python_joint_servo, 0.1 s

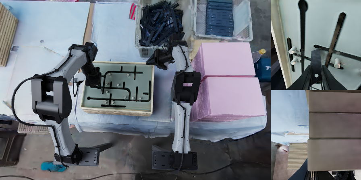R joints 0 164 139 -65 -50 89, 521 -102 162, 0 76 -64, -100 -1 -1, 6. L joints -6 128 94 -72 11 -103, 351 162 213, -28 -15 -95, 95 12 -30, 16. Camera 103 -48 1006, 28 2 -96, 4 -100 -1
right.servo_j([-0.005, 2.862, 2.420, -1.127, -0.871, 1.558])
right.gripper.move(0.006)
left.servo_j([-0.105, 2.235, 1.645, -1.250, 0.187, -1.795])
left.gripper.move(0.016)

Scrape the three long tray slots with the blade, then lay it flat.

right.gripper.move(0.000)
left.servo_j([-0.116, 2.265, 1.652, -1.255, 0.167, -1.784])
left.gripper.move(0.000)
